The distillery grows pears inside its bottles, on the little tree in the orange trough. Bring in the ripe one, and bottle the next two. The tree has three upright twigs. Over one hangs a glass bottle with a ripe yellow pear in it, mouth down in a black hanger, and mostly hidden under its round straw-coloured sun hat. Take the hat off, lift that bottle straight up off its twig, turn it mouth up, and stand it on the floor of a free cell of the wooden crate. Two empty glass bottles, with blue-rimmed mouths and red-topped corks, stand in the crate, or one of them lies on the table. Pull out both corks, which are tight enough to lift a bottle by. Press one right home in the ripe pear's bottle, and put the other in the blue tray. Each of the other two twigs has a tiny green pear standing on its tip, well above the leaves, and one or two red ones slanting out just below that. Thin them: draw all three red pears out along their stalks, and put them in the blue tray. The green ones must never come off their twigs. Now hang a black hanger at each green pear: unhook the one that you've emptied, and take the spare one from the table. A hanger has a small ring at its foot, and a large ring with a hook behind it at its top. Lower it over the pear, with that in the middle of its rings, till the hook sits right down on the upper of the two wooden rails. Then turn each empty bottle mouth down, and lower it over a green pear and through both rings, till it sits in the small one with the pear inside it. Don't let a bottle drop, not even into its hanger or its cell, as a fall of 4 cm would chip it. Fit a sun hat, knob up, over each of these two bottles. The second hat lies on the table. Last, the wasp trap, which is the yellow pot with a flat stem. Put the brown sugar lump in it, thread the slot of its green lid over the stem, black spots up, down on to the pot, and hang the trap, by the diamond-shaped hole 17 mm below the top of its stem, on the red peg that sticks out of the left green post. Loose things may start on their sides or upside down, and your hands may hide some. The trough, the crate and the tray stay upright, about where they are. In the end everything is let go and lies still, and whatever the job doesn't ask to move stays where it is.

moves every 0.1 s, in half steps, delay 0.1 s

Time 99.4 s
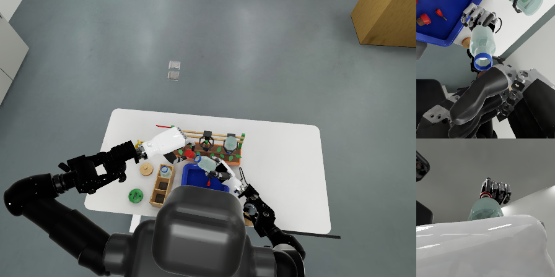C565 R504742333447416500470519594049e572746254 L485710334571564471566454559028e379676290

L497502496
L500502498
L500502498
L500504498
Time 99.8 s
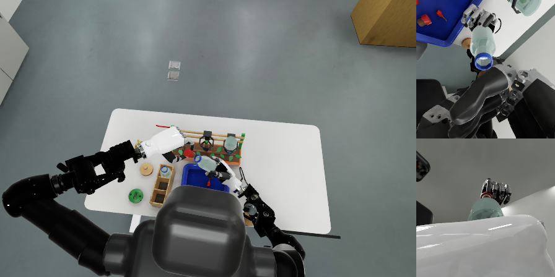C565 R504742333447415500470519594049e572746254 L485710334571565471566454559028e379676289

hold
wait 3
L488518502501502506490
L478536504500504512490
L458564514502506520490
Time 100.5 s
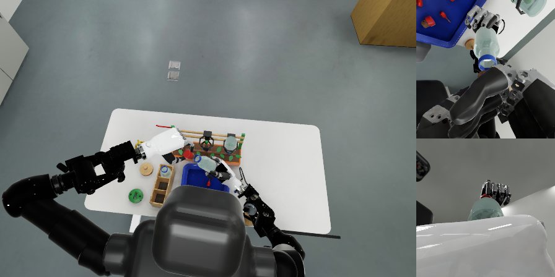C565 R504742333447415500470519594049e572746254 L484713333568567470569456558028e379676289

L446584518503510528490
R500494500506498489490 L437596520500510533490
R498486498512496477490 L437598520500510533490
R502474500525494459490 L437600520502510532490
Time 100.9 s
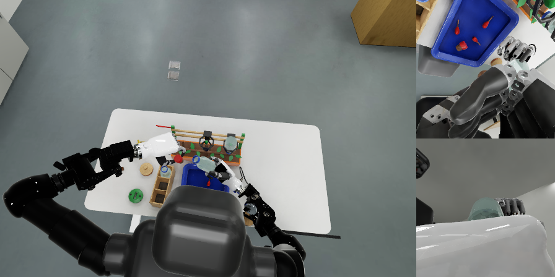C565 R504741333442418497470518594049e574745254 L472730336550580467581471551028e379677289

R500468500533492445490e554466518 L438600518502512532490
R503464508537490438490e558456528 L444596514502510530490
R502464510537490436490 L448590514501510528490
R503466516539490436490 L463566509500508520490
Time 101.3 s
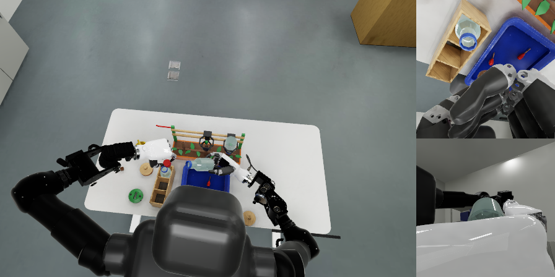C565 R502736333417450477468510594049e584738259 L459751339527590465589490544028e380680292

R501466518539490436490 L475544509501504514490
R502466524539490436490 L489522504499502506490
R501466526541490435490 L496508503
R500468531541490435490
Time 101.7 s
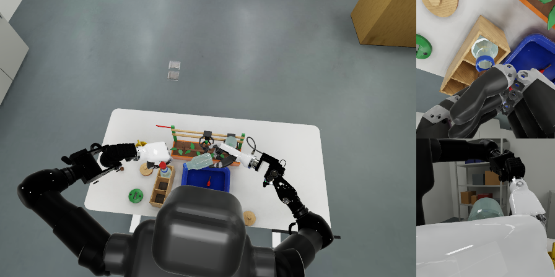C565 R502731338407508463463499593049e591724271 L455759341518592464591498541028e382681295

R500470533539488436490
R499472539539488436490
R498472543541488435490
R494472546541488435490
